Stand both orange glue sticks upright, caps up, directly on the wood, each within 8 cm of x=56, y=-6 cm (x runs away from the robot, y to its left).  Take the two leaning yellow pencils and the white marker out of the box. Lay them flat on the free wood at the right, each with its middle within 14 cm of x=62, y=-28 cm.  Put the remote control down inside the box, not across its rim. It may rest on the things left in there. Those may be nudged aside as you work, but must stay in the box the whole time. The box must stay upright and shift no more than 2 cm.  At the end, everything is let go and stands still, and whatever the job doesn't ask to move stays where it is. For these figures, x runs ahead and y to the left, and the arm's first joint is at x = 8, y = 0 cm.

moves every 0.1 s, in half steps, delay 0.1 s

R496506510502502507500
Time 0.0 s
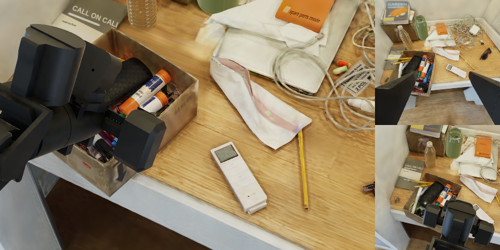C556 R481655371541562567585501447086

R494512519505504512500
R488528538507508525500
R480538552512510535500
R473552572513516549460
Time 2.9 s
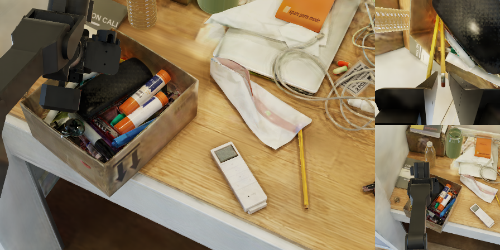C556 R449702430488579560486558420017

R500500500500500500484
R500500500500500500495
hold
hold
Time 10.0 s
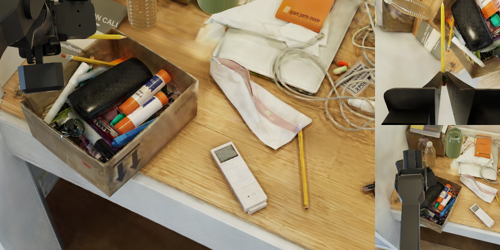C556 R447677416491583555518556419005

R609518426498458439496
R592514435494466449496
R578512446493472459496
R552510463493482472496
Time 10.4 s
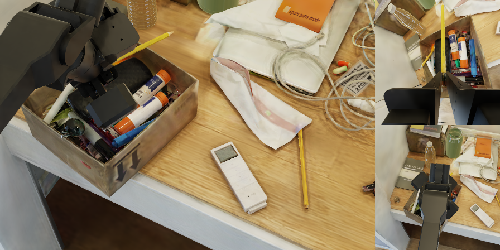C556 R468679403507584555558541429005

R533506475495486482496
R514502491498494493496
R504502496
hold
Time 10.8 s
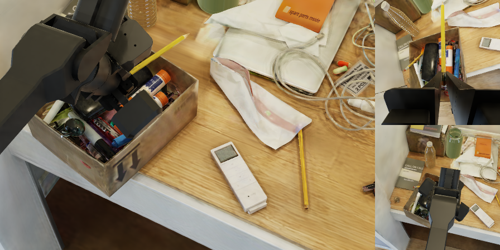C556 R474680398512584553567532434005

hold
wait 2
R515504495499502499496
R528506490498504496496
R561512477498512493496
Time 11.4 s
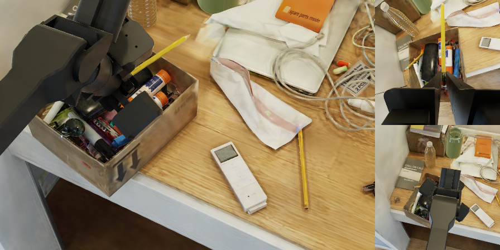C556 R475681398513584553567532433005

R585516468497516492496
R619522456494522489496
R634528451492524488496
R641532446492524488496
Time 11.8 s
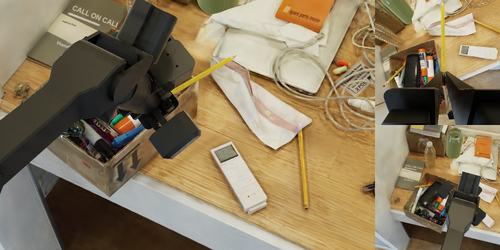C556 R494684391524584548560527424005

R640532445492524488496
R633538444491522489496
R626546446488520489496
R616554445490516491496
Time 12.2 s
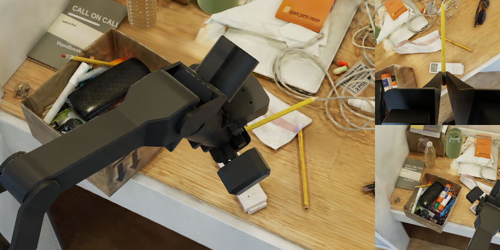C556 R522692380537584539549518414005

R607560445490514491496
R599568446488514492496
R592572445490512494496
R589572445490510494496
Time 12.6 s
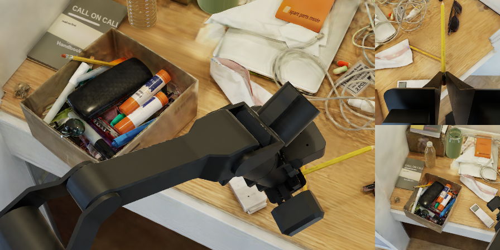C556 R542705369546585528541508409005

R586572448490510494496
R567572461493508496496
R548572473494506498496
R527566484
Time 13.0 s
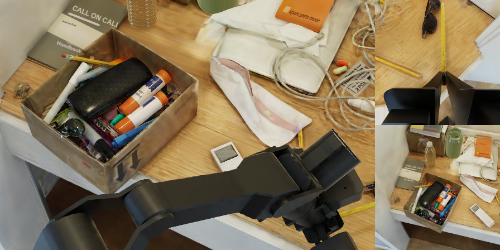C556 R557720360550584520535502406005

R515556492500502500496
R507538498
R503528500
R500512500
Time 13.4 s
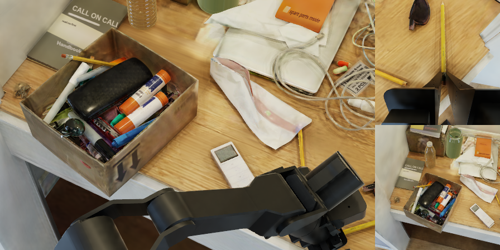C556 R560730358550584519534501406005

R500506500
hold
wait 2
R500498500500500500518
R500500500500500500518
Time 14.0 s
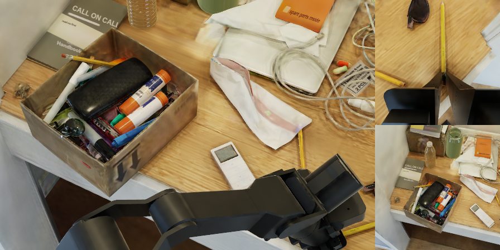C556 R560731358550584519534501406005

R500500500500500500516
hold
hold
hold
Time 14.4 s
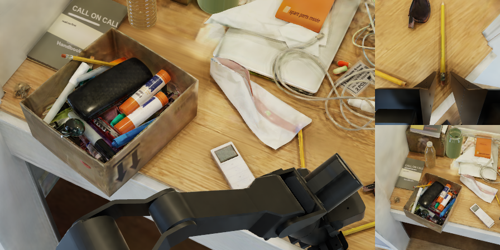C556 R560731359550584519534501406021

hold
hold
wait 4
R499486499
R497470497
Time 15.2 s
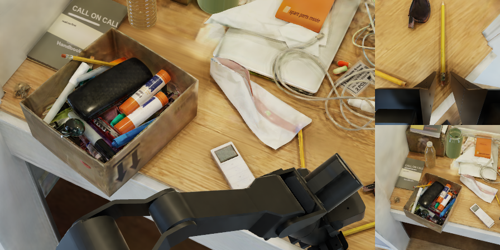C556 R560731359550584519534501406021

R483448504503502500500
R471432512506502502500
R437430532513504509500
R411430552521506513500
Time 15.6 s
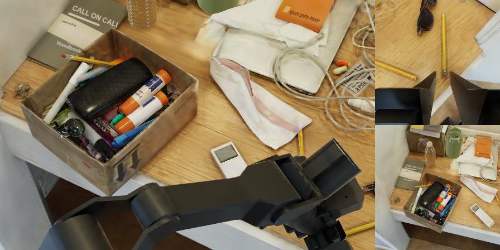C556 R556720360549585521533504406021

R394428569524506516500
R388426572524504518500
R385428572522504520500
R382432572521504521500
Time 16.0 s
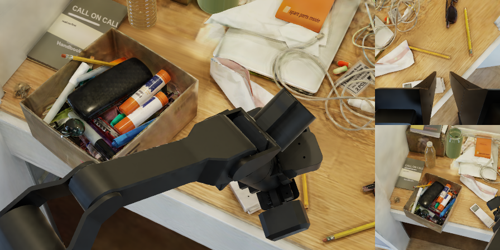C556 R535705373541586532528522406021

R378440574518502524500
R377444575520500526500
R374454576517500526500
R371462576514500526500
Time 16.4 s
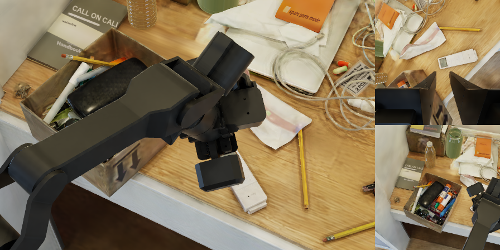C556 R511693388527586542521537410021

R369468576513498528500
R367474575510496528500
R368482573506496529500
R370484574505498531500
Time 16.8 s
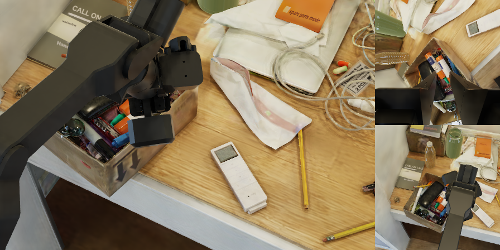C556 R485687403510587549514547413021

R374496576503500530500
R378510574500500530500
R403526567499502526500
R423536557497502521500
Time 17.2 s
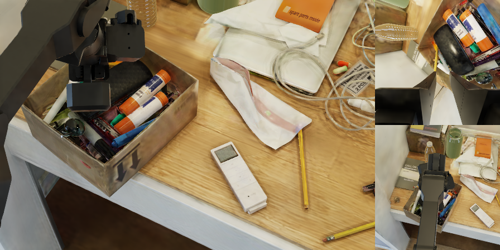C556 R460687417493587550504550413021

R451528540498502514500
R469520526498502509500
R487506512
R496502504
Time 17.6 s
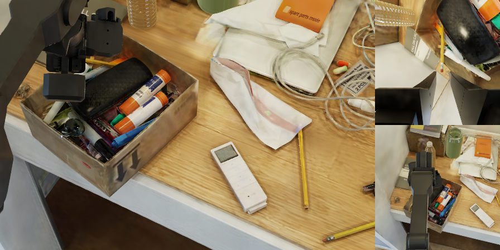C556 R451692424486587548499548412021

hold
hold
hold
R499514507
R499526513
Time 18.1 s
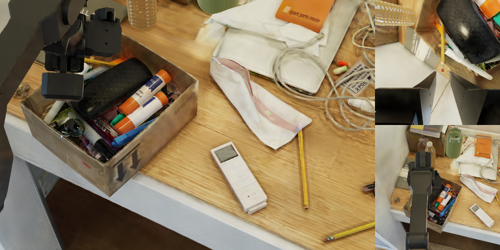C556 R450693425486587548498548413021

R497538519
R494542522501500501500
R496532520
R497524513
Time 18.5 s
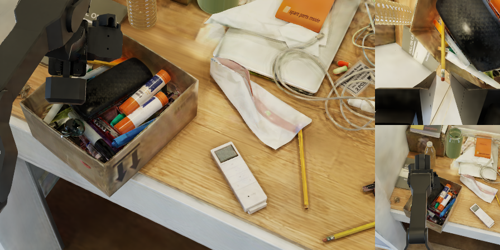C556 R450700428486586549498549413021

R496512507
R500504503
R501500501500500500479
R500500500500500500479
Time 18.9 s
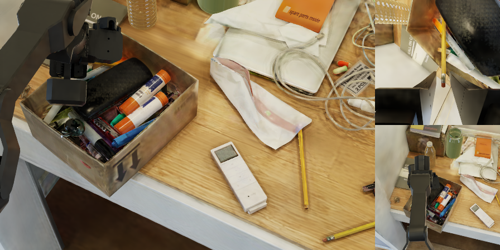C556 R450702430486586549498549413015

R499498501500500500492
hold
hold
hold
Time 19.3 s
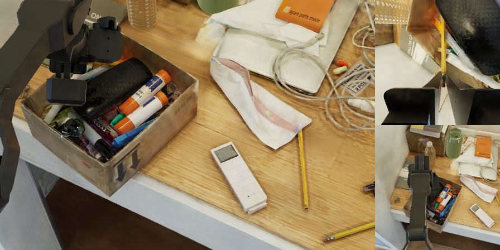C556 R449702430486586548498549413005

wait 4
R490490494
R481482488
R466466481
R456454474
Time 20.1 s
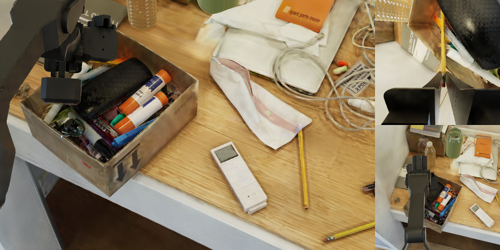C556 R447700429486586549498549413005

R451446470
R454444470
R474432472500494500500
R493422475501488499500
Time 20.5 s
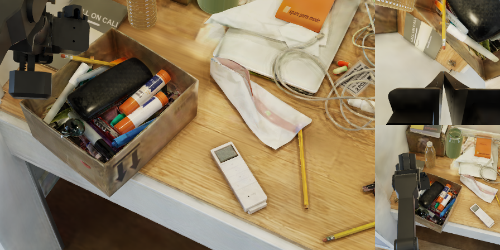C556 R438689423485586548499549413000

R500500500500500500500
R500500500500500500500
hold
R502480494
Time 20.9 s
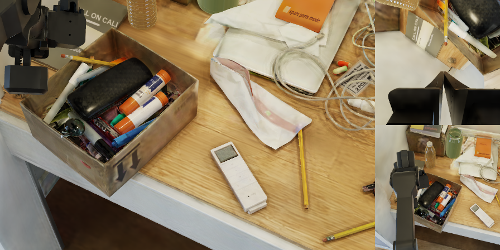C556 R438685422485586548501549413000

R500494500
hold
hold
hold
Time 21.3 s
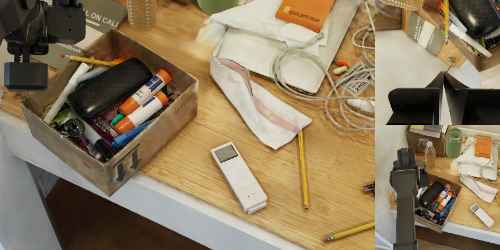C556 R438683422485586548502549413000

hold
R513508503499500499500
R523518507497500497500
R548536516494502495517
R563548519491502492517
R555540517493502493515
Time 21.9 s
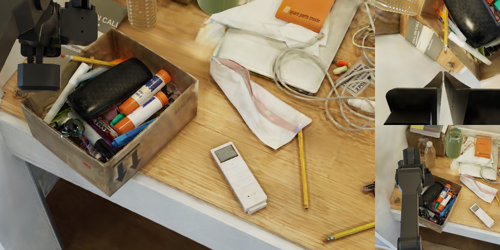C556 R444687424486588546502547412011

R540528512496500496500
R519514506
R506506502
hold
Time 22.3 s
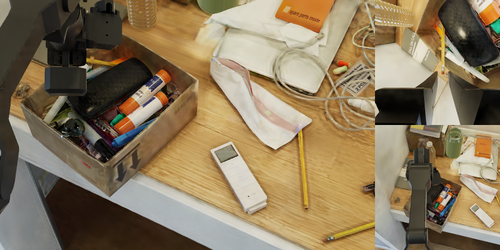C556 R451692426489589543503544410017

hold
hold
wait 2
R503516505
R502530513
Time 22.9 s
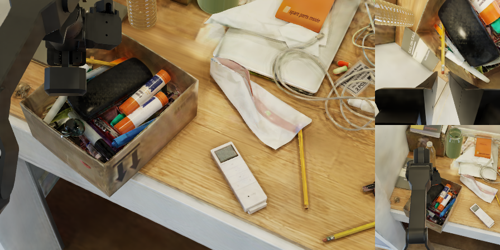C556 R451693426489589543503544410017

R500544518
R496550523
R497540519
R497528513
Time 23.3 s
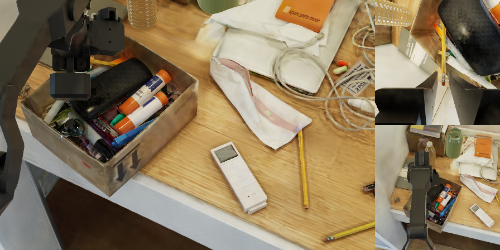C556 R451701429489589543503544410017

R498512506
R501506501
R500504500499502499484
R500502500499502499484
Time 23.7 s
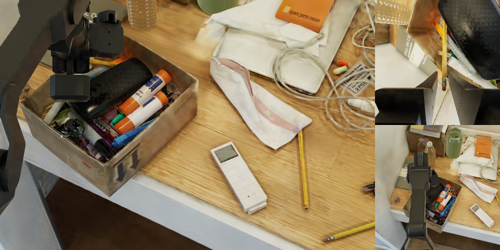C556 R451703430489589543503544410011

R500502500499500501495
hold
hold
hold
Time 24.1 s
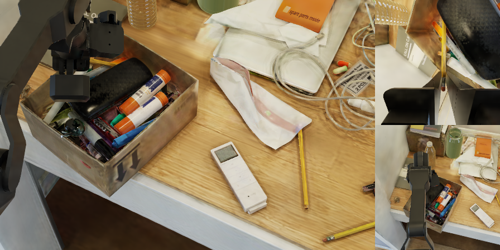C556 R451703430489590543503544410005

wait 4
R496496496
R488492495
R487488494
R484484494
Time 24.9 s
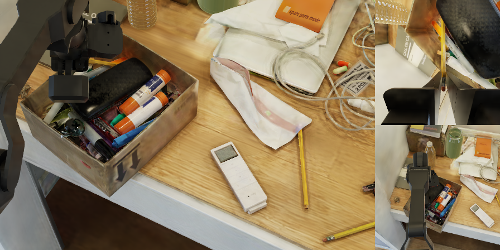C556 R450703430489590543503543410005

R491488495
R497496497
hold
hold
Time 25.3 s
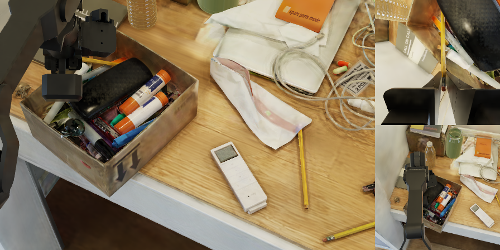C556 R448701429489590543503543410005

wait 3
R493488496
R484480491
R471470488
R461464484
R462456480
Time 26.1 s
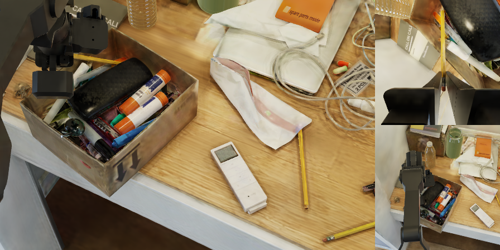C556 R444697428489590543503543410005

R465450479500498500496
R483432477500492500496
R497416476501488499496
R525428466506482490496
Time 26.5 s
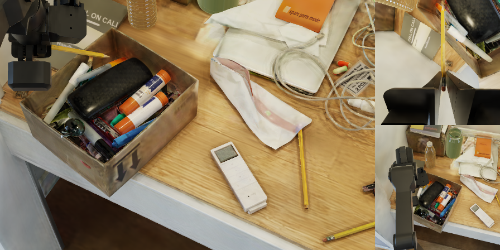C556 R439685423488590542506543410005

R541452459509476481496
R571486448512468468496
R590504438515464459496
R602514433513464452496
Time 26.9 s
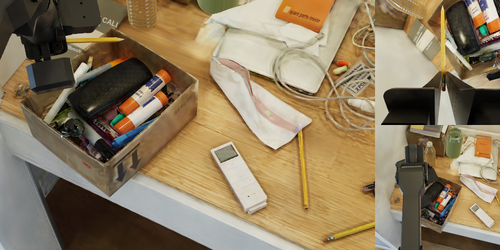C556 R449677414493588547529547416005

R604516431510466450496
R589512442507472456496
R571510453505476464496
R546506469501486477496
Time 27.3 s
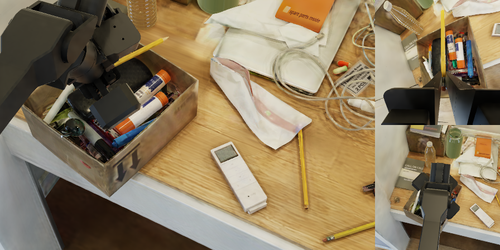C556 R468680402508584553559539430005

R533502478500490484496
R512502489499496492496
R503500497
hold
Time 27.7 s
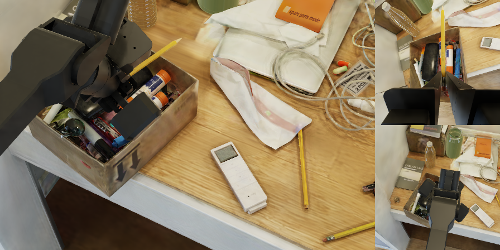C556 R474681398512583554567533434005

hold
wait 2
R512502495
R526504491499498499496
R555512480497498495496
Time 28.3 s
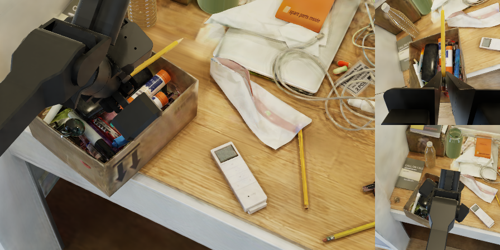C556 R475681398513583554567533434005

R576516474495498490496
R608522462492498488496
R625524456492496488496
R634526451494494486496
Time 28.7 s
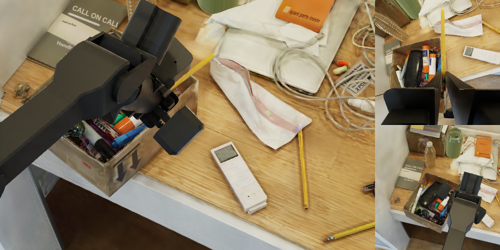C556 R493684392517584552570526434005

R636530449494492486496
R630538453492490485496
R626544454492488488496
R616554456492488488496
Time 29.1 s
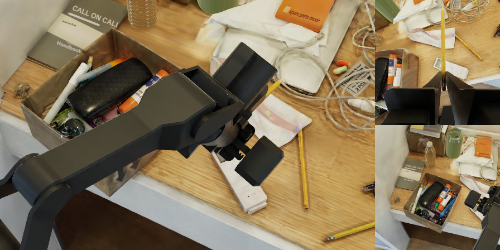C556 R519691382522584549576517437005

R607560458494486489496
R598570459494484486496
R591576461495482488496
R584580462494482489496
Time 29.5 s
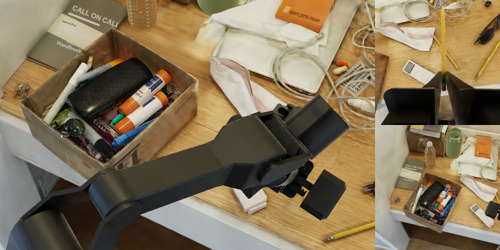C556 R540705374524585548583508445005

R582580465495482490496
R561574474497490492496
R543572482498494496496
R524564492
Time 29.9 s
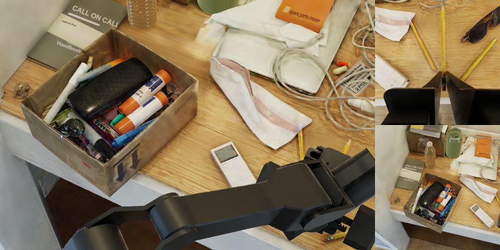C556 R554720367524584548588502453005

R514552494500500500496
R505538497
R501526499
R500514500
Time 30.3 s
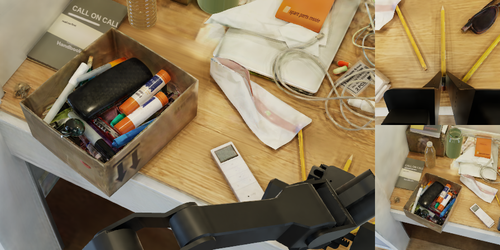C556 R556730366524584548588501453005

R500506500
hold
hold
R500502500500500500516
R500502500500500500516
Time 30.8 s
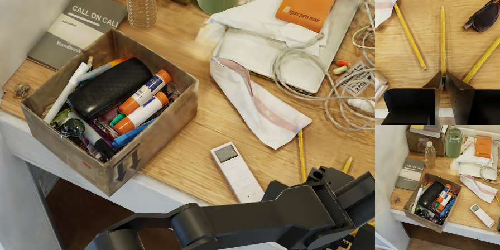C556 R557731366524584548588501453005

R500500500500500500515
hold
hold
hold
